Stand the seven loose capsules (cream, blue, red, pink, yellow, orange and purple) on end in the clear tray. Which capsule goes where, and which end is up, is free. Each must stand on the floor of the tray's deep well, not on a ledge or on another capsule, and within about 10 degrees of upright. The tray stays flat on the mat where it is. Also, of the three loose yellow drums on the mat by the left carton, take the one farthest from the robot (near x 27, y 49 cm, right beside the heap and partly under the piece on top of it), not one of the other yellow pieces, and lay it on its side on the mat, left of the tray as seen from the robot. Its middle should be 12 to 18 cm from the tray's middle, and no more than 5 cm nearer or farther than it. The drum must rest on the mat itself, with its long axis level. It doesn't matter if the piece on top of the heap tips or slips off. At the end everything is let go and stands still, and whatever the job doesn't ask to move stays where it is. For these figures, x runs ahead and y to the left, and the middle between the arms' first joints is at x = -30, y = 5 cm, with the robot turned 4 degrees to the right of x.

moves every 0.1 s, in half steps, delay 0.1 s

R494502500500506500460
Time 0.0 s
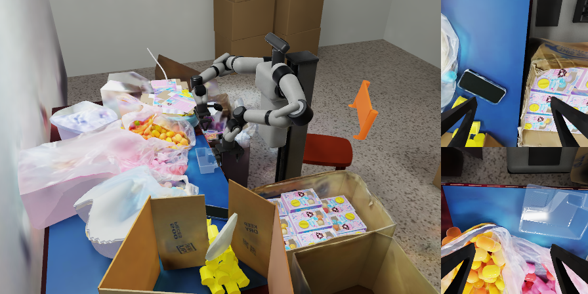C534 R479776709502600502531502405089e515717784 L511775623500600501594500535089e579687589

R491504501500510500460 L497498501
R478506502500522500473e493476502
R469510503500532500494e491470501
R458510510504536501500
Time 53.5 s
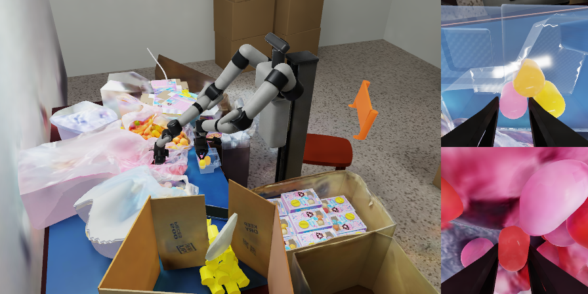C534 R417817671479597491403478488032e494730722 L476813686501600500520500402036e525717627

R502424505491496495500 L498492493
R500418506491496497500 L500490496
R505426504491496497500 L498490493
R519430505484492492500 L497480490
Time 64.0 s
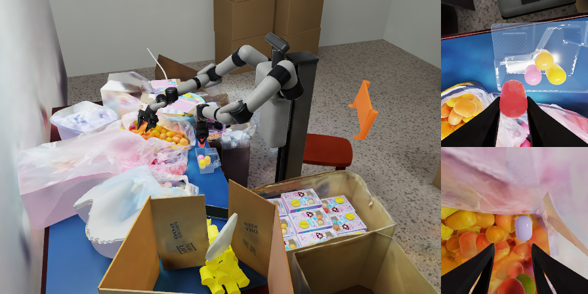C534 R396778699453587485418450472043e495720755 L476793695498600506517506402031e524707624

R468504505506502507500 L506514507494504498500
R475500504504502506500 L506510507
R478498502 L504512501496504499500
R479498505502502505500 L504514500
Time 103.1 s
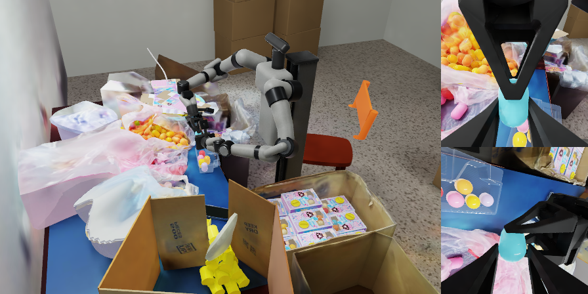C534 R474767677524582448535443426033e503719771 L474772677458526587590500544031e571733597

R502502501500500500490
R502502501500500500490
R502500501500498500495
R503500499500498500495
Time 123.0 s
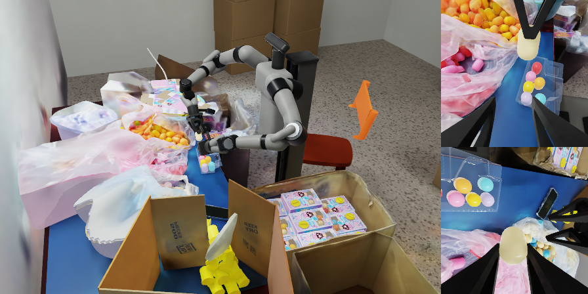C534 R475768675521583448529444423031e502707772 L479772651459557571588502548044e576709588

R512518509510520495500 L505512427474496490500
R512518507512524496500 L505512423471494492500
R516520508512522496500 L504510427473494492500
R518520509512522496500 L506512426473494492500
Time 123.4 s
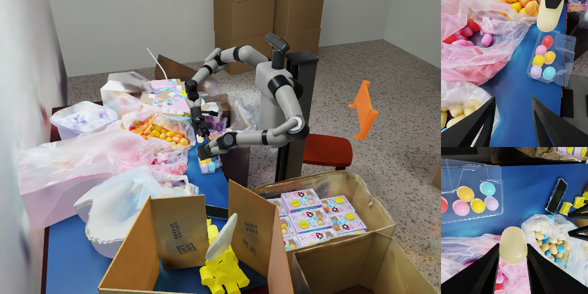C534 R477771675515585450515448416031e504704774 L480774638461571558586506550044e577702587

R514520509512524496500 L507514422472494490500
R516518508510522495500 L509514424474494490500
R516518508510522495500 L506512426474496490500
R516520508513524494500 L507514422472494490500
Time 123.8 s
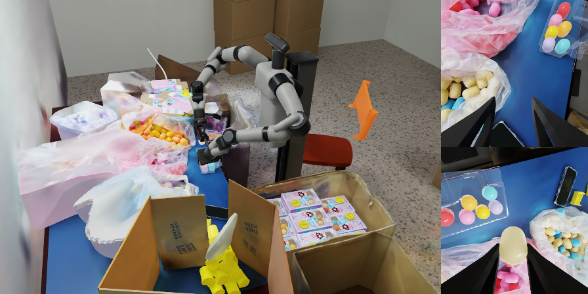C534 R478773675509588454499454411031e506703776 L481776625464582544585510552044e578698587

R516520508513522494500 L506512426476494491500
R517518506513522494500 L505510429476496491500
R517518506513524494500 L507514422472494490500
R519518505510520495500 L507512430474494490500
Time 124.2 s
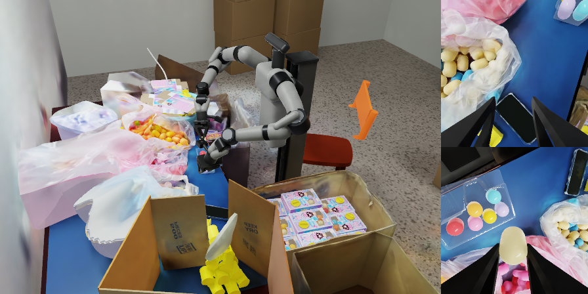C534 R480776676504591459483461410031e507703777 L483779610469591526584514553044e577696587

R519518507510520495500 L504508436476494491500
R517518506512524496500 L505510429474496490500
R515516506510522495500e495494492 L504510431476496491500
R518516502510520495500e493492489 L503510433476494491500
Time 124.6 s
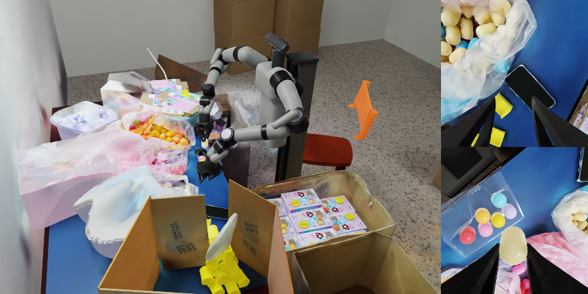C534 R483780677501594466466468411031e507705777 L484781596474596508583518553044e576695587

R509512499510524497500 L504510431474494490500
R503506499509522499500 L504508436477496492500
R518512498510518497500 L503508435476496491500
R518514498511522498500 L503512429472494490500
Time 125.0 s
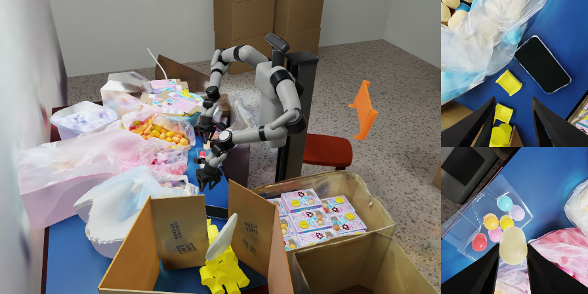C534 R485783678499596472451475417031e506705775 L485783583481598490582522553044e573696588

R516510497510520497500e487500478 L503512439477494492500
R518512496508520495500e484498475 L502520443477494492500
R506510500510524497500 L500530436474494490500
R500508500509522499500 L500532447477496492500
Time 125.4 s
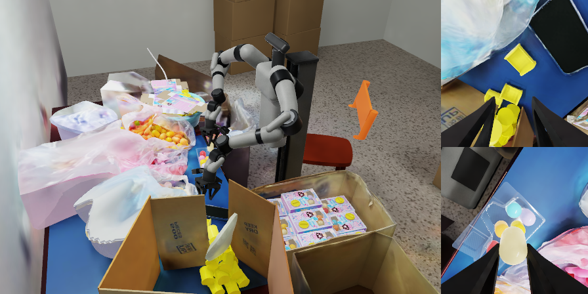C534 R488786678498598479437483424031e504707771 L486787570487595472581526552044e569698589

R516514502510520495500 L498536452478496490500
R516518502510524495500 L498542446474494488500
R513516500510520497500 L502542454478494490500
R515518501510520495500e484514469 L500542464484496492500
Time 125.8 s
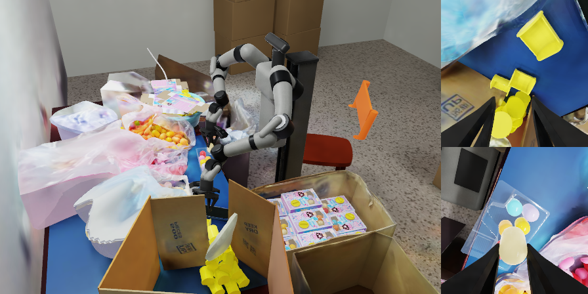C534 R489788678497599486425488435031e501711766 L486792558494589455581531550044e562704591

R514518503510522495500e485512467 L501538462488498493500
R509514499510520497500 L500534464489498494500
R504506495504510500500 L501524479493498495500
R507514498505510498500 L493516485
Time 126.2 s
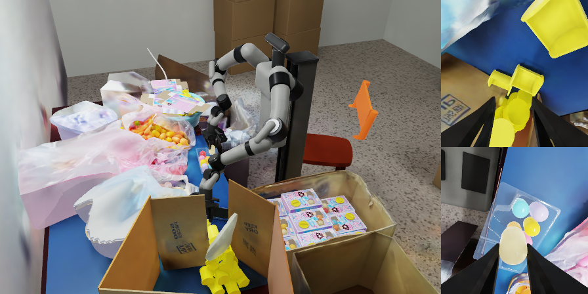C534 R491791678497600492416494446031e499714760 L487799551500585447582531549044e557710594

R507520505508514496500 L492514482
R509522503506514496500 L498514478
R514520503504510495500 L500514483
R509518503506508496500 L498514489
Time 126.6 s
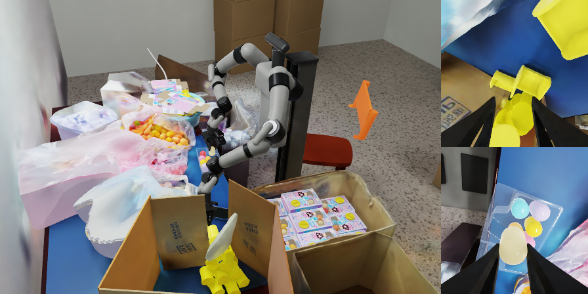C534 R491794678498600495412496452031e498717757 L485801547500584446582531549044e555712595

R506512502505506498500 L499510491
R506510502503504497500 L499508491
R507512505503504497500 L500508489
R506516507503506497500 L500508489
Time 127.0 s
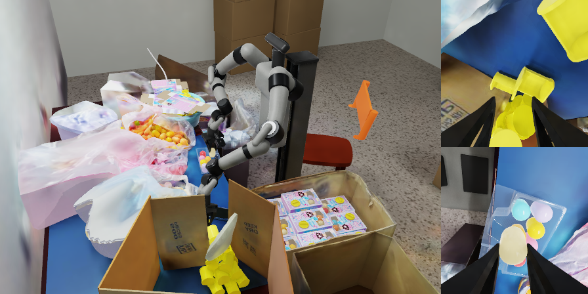C534 R491795677498600497410497456031e498719755 L485802546500584446582531549044e554713595

R508516503503506497500 L499508491
R508512503503506497500 L500508494
R506506502 L501506496
R503504503 L501504496
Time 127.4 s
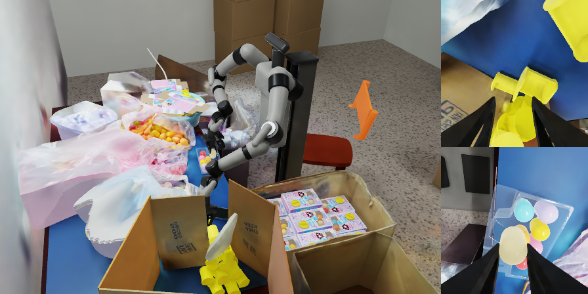C534 R492797678499600499409498459031e498721754 L484803545500584446582531549044e553714596

R503504503 L501504496
R503504503 L501504496
R501504503
hold
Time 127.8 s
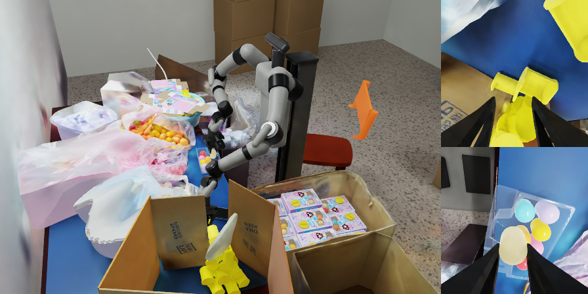C534 R492798678499600499409499459031e498721754 L485803544500584446582531549044e553714596

hold
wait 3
R502502501 L498500495498504499495
R501504503 L495502490496506499495
R503508503 L492504480491512495490
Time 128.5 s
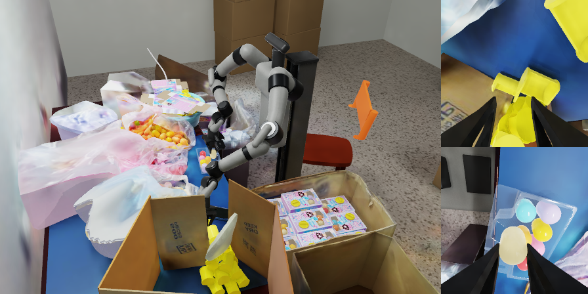C534 R492798678500600499409500459031e498722754 L484804544499584445583531547040e553714596

R501510503 L488506474489516494490
R500514504 L487508472488520493490
R499514504 L486506469488522493490
R497516503 L486508469489520494490
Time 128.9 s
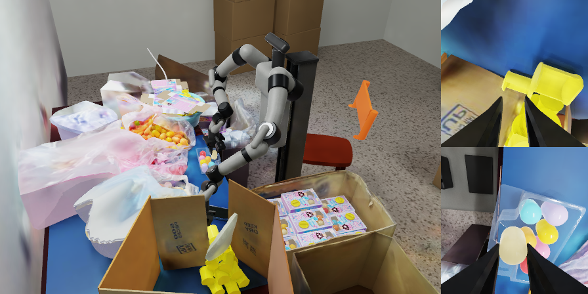C534 R494800679501600500408501460031e499723754 L482804538496579439589531533024e551716598

R496514500 L487508472489516494494
R494510500 L490506481493512495500
R493506495 L491506490495512496500
R493504495 L491504488494510498500
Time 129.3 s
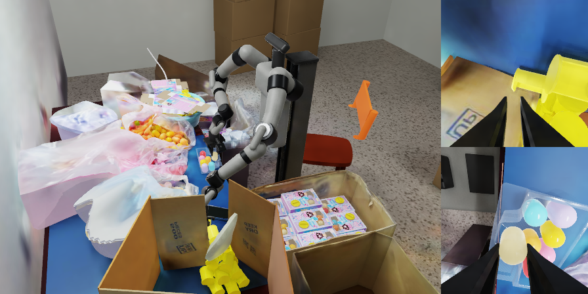C534 R494803680502600501408502460031e500724754 L480806532491575435593529521016e548718600

R493504495 L496504488494508498500
R493502495 L496504492497506497500
R493502495 L496504494497506497500
R493500495 L495500496
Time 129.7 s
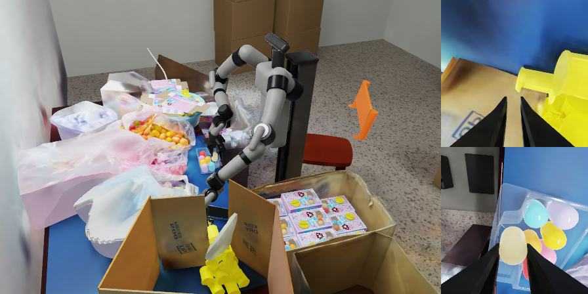C534 R494804680502600501408502460031e500725754 L479806530489573433595528514016e546719601

R493502495 L495502496498504499500
R492504497 L496502492498506499500
R492504497 L498502493
R493500495
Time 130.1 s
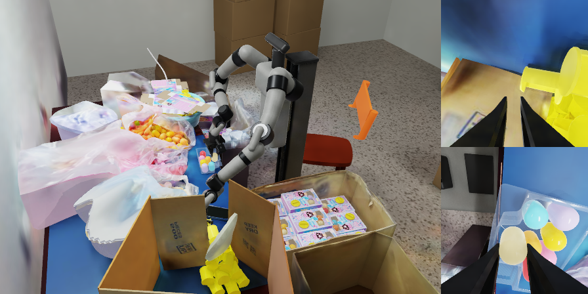C534 R494805680502600501408502460031e500725754 L478806528487572432596527511016e545719602

R493498495
R493498495
R492498497
R494498498
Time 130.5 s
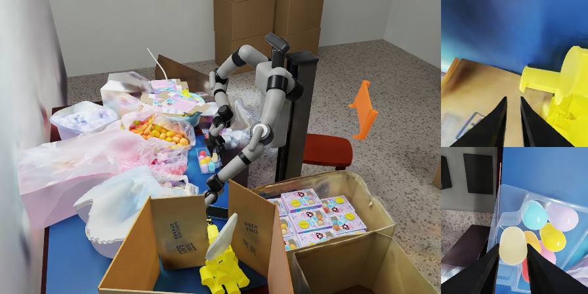C534 R494805680501600500408501460031e500725754 L478806528487572432596527511016e545719602

hold
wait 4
R500502500 L501502498
R500504500 L501502496
R500508500 L502506494498500499500
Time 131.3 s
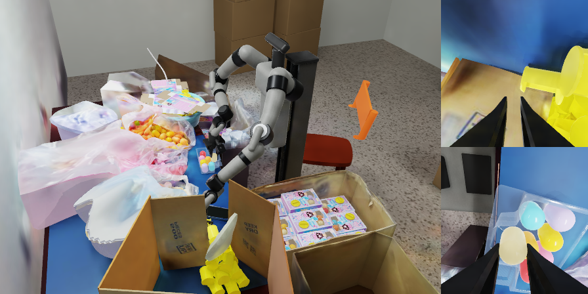C534 R493805679500600500408500460031e500725754 L478806528487572432596527510016e545720602

R500510500 L503508492
R503510499 L504510495500502500500
R503506497 L503508499
R503508497 L505506493
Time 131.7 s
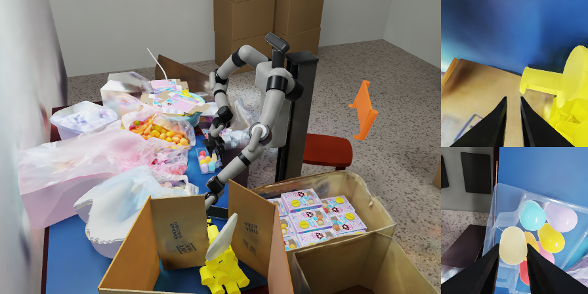C534 R493806679500600500408500460031e500726754 L478808527486571431596527509016e544721603

R501510498 L503504491
R503510499 L503506492499500502500
R503508499 L501508496
R503508497 L504510495
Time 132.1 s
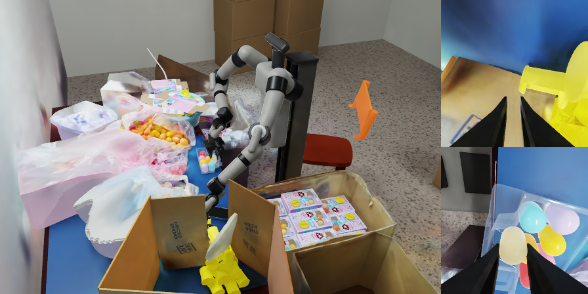C534 R493807679500600500408500460031e501727754 L478808525485571431595528509016e543722604

R501510496 L504510495
R503510497 L504510495500502500500
R503510499 L503510499
R503510499 L506510496
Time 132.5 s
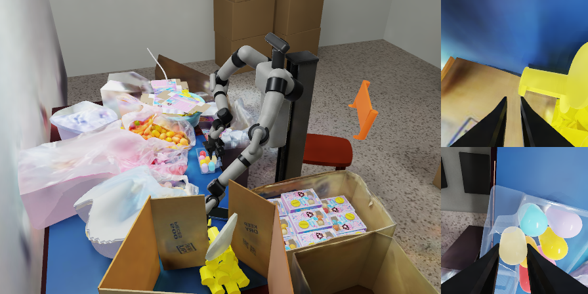C534 R493809679500600500408500460031e501728754 L478809524485571431595529508016e542723604

R503510499 L505510493
R503510497 L504510495499502502500
R503508497 L504514500
R503508499 L503510497
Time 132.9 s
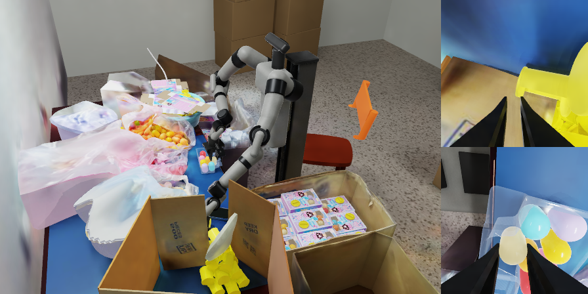C534 R493811679500600500408500460031e501729754 L479810522484570431595529507016e543726605

R503510499 L503508492
R503512499 L501508496
R503508499 L503512503
R503504497 L505512504
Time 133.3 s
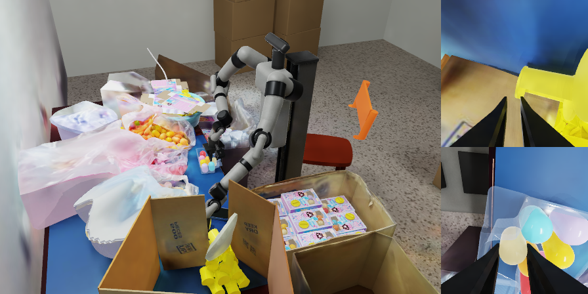C534 R493812679500600500408500460031e502730753 L479811520482569430595531506016e544729605

R503506499 L506512500
R503506499 L506512500
R503504499 L507512505
L505512508
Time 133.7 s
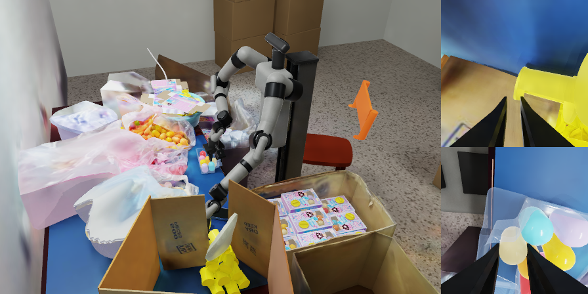C534 R493813679500600500408500460031e502730753 L479811520482569430595531506016e544730605

L506506502
L506500496
L505500498
L504502500
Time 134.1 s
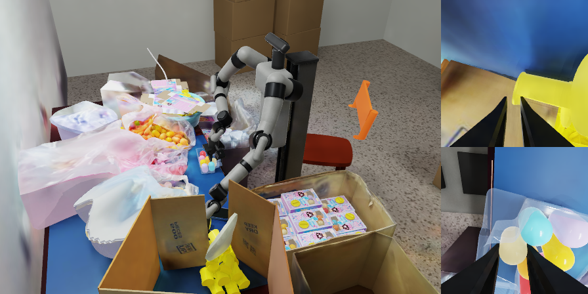C534 R493813679500600500408500460031e502730753 L479812521482570431595530506016e544731606

hold
hold
hold
R502502501500500500514 L501498498500500500493
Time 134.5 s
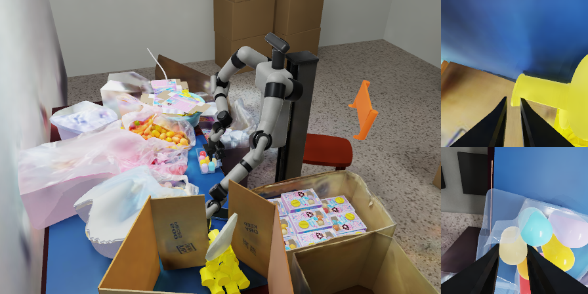C534 R493813679500600500408500460031e502730753 L479813521483571431595530507016e544731606

R502500501500500500505 L501498498500500500493
L500498500499500502492
L500500500500500500494
hold
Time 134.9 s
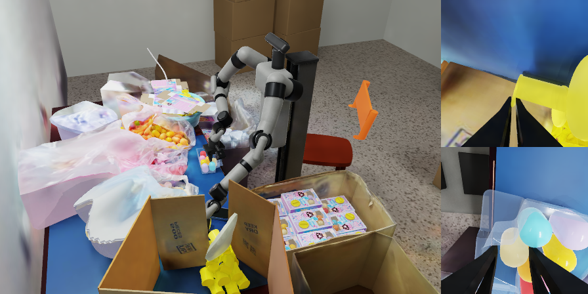C534 R493813679500600500408500460036e502730753 L479813521483570431595530507005e544730606

hold
L501506503
L500502504
L500500506
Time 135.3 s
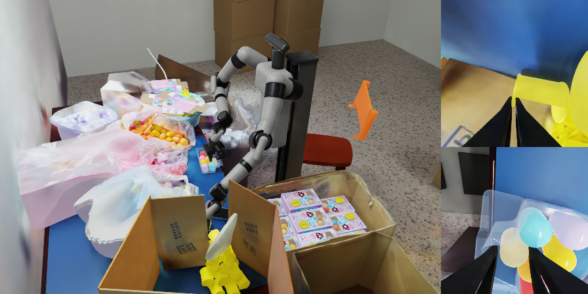C534 R493813679500600500408500460036e502730753 L479812520483570430595530507004e544730605

R497496501 L495490507
R497494501 L495486509
R497490501 L490478509
R499488502 L486470508
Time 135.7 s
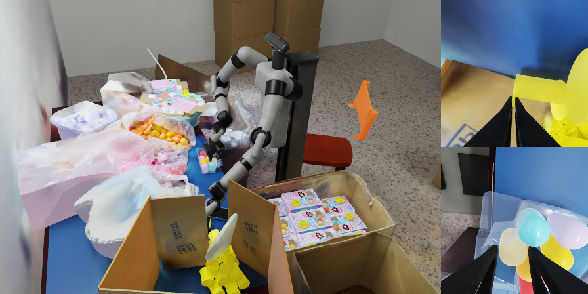C534 R493812678500600499409499460036e502730753 L479811523484571431595529507003e544726604

R499478504 L481462510
R501468503 L479456511
R504448508 L477448517
R504432512 L475442521
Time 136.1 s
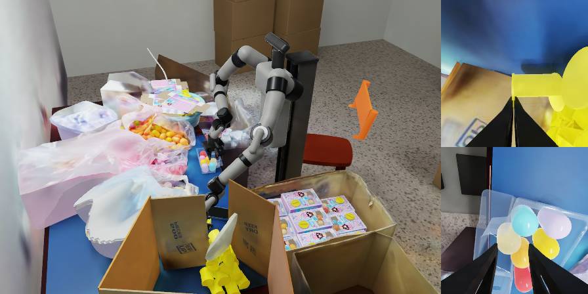C534 R492806678498600498409498459036e501726754 L477808528484572432596528507001e546721602

R496420528 L474432529
R490418545 L478428532
R488422562 L479426539
R485426569 L486426539
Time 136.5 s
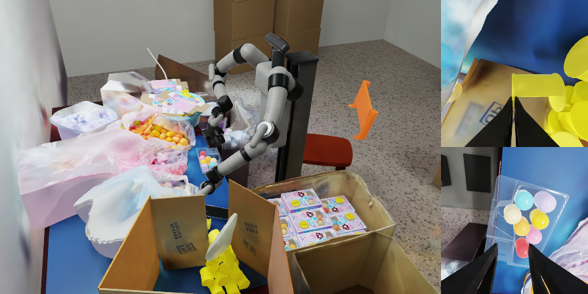C534 R492791683499600498409498458036e499715760 L473799537484572432596528507002e550714598

R486446555 L492438529
R492466540 L494450515
R503486520 L499468502e514488490
R506496507e499482502 L497482497e511498493
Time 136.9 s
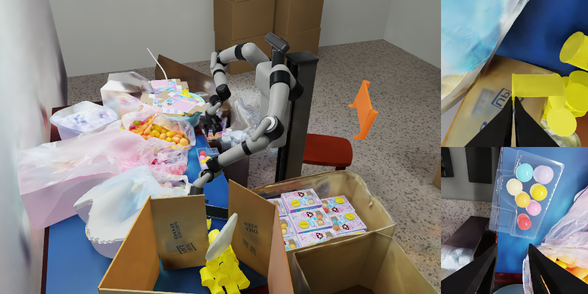C534 R489781692498600499409498460036e502705768 L472790544483571432596529507002e553708595

R503500503e498488499 L494486493
L497494497
R500504504 L495492496
R500504504 L495490496
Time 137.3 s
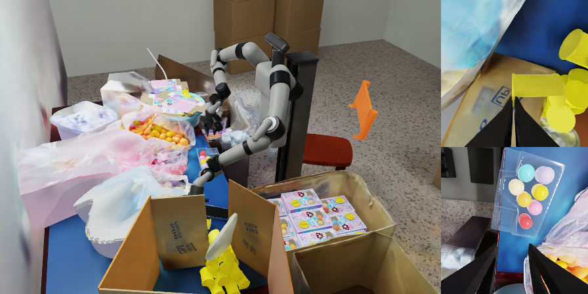C534 R489780692499600499409498459036e502703769 L472789544484571432595529507002e554708594

R501502503 L494492498
L496494499
L496494499
hold
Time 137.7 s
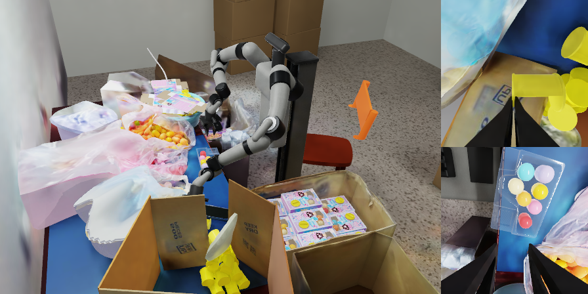C534 R489780692499600499409498460036e502703769 L472788543483571431595529507002e555708594

hold
L503498516500506500499
L507500532501510496499
L515502552503514492499
L517498564503516492499
L512492560502516494499
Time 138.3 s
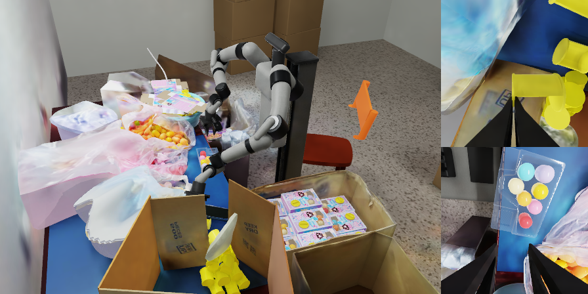C534 R489780692499600499409499460036e502703769 L473789552480573434596526500002e557705593

L515494559503516492499
L516494561503516492499
L516494568503518492499
L510494538500512496499
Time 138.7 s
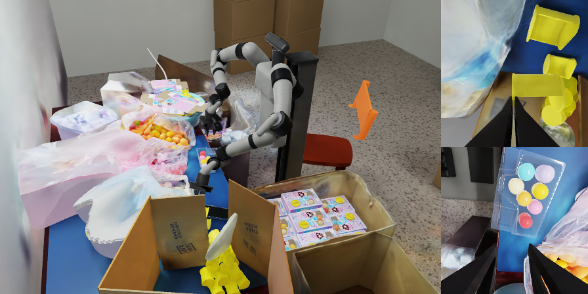C534 R489780692499600499409499460036e502703769 L476789566476576439597521488002e561701592

L510494538500512496499
L515496552501514492499
L517500575503518491499
L508496543501512496499
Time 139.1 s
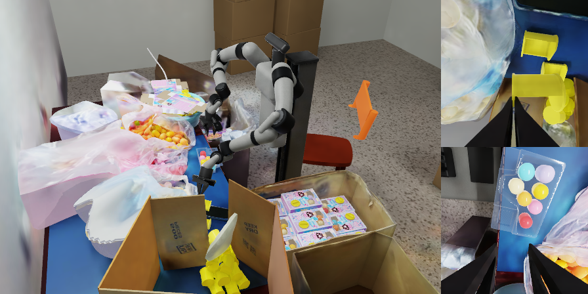C534 R489780692499600499409499460036e502703769 L479788577473578443596517479002e562698592

L510496538501512496499
L516496550503516492499
L517500575504520489499
L509498546502512494499
